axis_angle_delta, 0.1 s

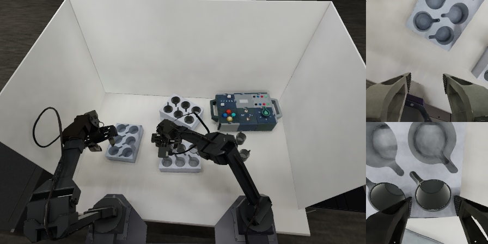R 341 73 71, -3 1 -100, 8 100 1, 58. L 263 323 242, 1 -1 -100, 39 -92 1, 46. Camera -104 -24 1030, 53 2 -85, 0 -100 -2

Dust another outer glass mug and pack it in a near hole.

right position: -0.1 0.0 0.4; rotation: 0.43 -0.59 0.68 0.1; gripper: 6.8
left position: 0.0 0.0 0.0; rotation: -0.45 0.65 0.62 0.1; gripper: 4.6
